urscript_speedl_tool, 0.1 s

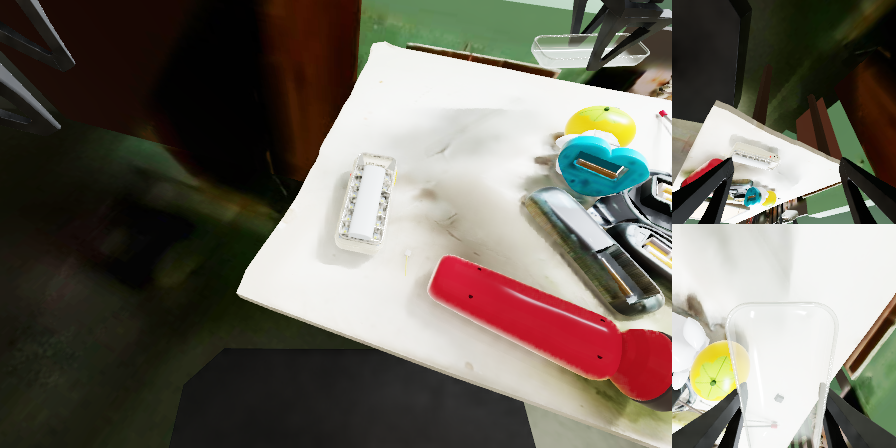R 339 227 408, 1 100 -1, -2 1 100, 54. L -234 150 219, 30 95 9, -29 0 96, 84. Base. Camera 326, 0 86 51, 100 0 0

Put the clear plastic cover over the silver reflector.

speedl(in_tool([0.121, -0.060, -0.003, 0.02, 0.23, -0.38]), a=5) # right
rq_move(130) # right
speedl(in_tool([0.000, 0.000, 0.000, 0.00, 0.00, 0.00]), a=5) # left
rq_move(38) # left
set_base([0.000, 0.000, 0.00])
